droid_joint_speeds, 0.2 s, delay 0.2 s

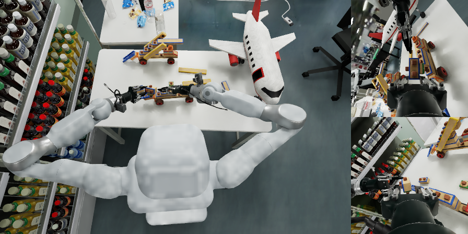R joints 23 32 -70 111 123 -19 -4, 479 29 217, 31 86 -40, 51 -50 -69, 41. L joints -41 -16 93 -117 -15 -1 12, 499 116 186, 54 -67 -51, -65 6 -76, 31. Camera -27 -25 1216, 32 -1 -95, -6 -100 -1

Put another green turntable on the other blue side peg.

[0.08, 0.42, -0.07, -0.59, -0.64, -0.21, -0.44, 0.47, 0.13, 0.09, -0.11, -0.04, 0.76, -0.12, -0.04, 1.00]
